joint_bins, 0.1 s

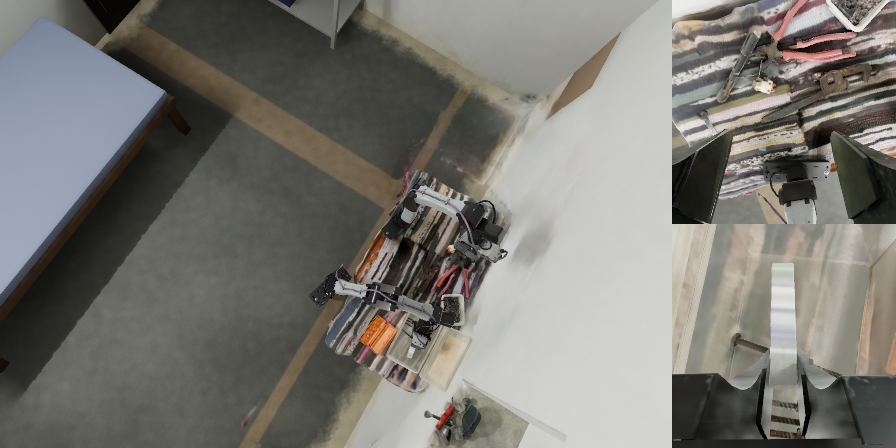R joints 30 131 101 -63 54 97, 431 -114 50, 38 -72 -58, -90 -44 -6, 18. L joints 12 85 111 -87 6 10, 276 274 316, 49 -1 -87, 0 -100 1, 87. Camera 112 -297 1806, -17 16 -97, 68 73 0

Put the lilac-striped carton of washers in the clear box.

128 127 126 129 128 128 0 128 128 128 128 128 128 255
